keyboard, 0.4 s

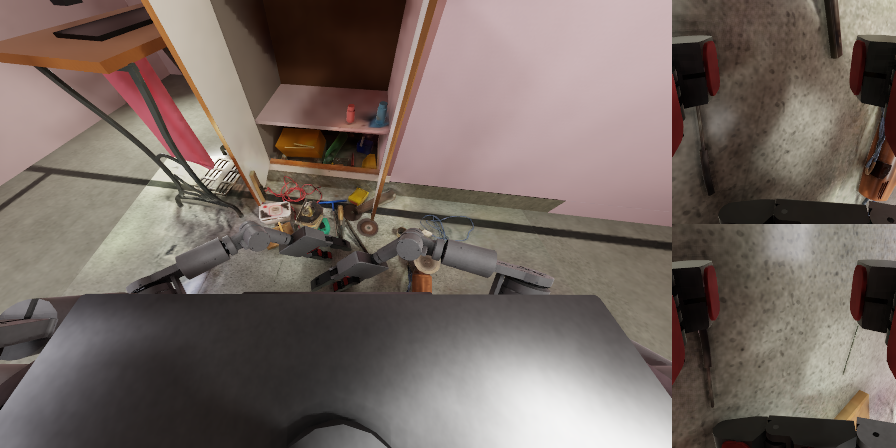R -48 856 214, -65 74 -15, -74 -67 -10, 106. L 8 863 387, 66 73 16, 73 -68 6, 106. Base. Camera 931, 0 84 54, 100 0 0

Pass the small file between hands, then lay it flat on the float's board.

R> a3 f6 w3 L> a1 f4 s4
